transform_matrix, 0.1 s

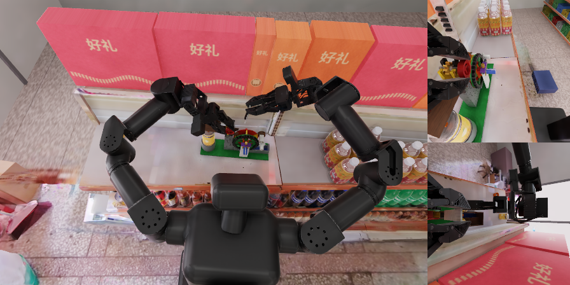R 477 -54 328, 1 87 -49, 100 -1 -1, 25. L 445 18 210, 0 -64 -77, 1 77 -64, 37. Camera -167 46 1088, 53 3 -85, 8 -100 1
right matrix: 0.012 1.000 0.008 0.477 0.492 -0.013 0.871 -0.054 0.871 -0.006 -0.492 0.328; gripper: 0.025
left matrix: -1.000 0.008 -0.003 0.445 0.008 0.771 -0.637 0.018 -0.003 -0.637 -0.771 0.210; gripper: 0.037

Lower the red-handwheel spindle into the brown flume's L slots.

right matrix: 0.011 1.000 0.007 0.477 0.492 -0.012 0.870 -0.054 0.870 -0.006 -0.492 0.327; gripper: 0.014
left matrix: -1.000 0.006 -0.003 0.445 0.007 0.772 -0.636 0.019 -0.002 -0.636 -0.772 0.206; gripper: 0.026
